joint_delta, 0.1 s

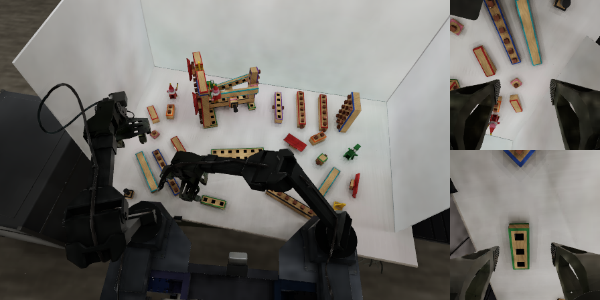R joints 69 42 -14 -2 76 -8, 156 135 64, -6 -24 -97, 98 -21 -1, 62. L joints 16 -29 39 -1 70 -1, 230 352 261, 16 4 -99, -29 96 -1, 55. Camera -197 31 996, 50 3 -87, 7 -100 1

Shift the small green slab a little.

R505505516499485507499 L500500500500500500501
